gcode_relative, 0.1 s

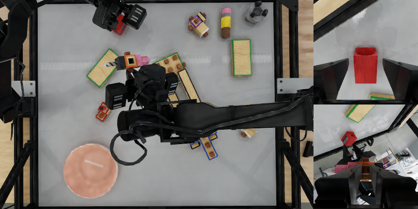R 83 64 187, 68 49 -54, -22 84 49, 13. L 301 116 48, 1 0 -100, -51 -86 0, 53. Camera -5 -6 716, 1 1 -100, -1 -100 -1

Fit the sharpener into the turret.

T1 G91 G1 X0.0 Y0.0 Z0.0 A0.0 B0.0 C0.0 S0.0
T2 G91 G1 X0.1 Y-0.1 Z-1.9 A0.0 B0.0 C0.0 S53.4
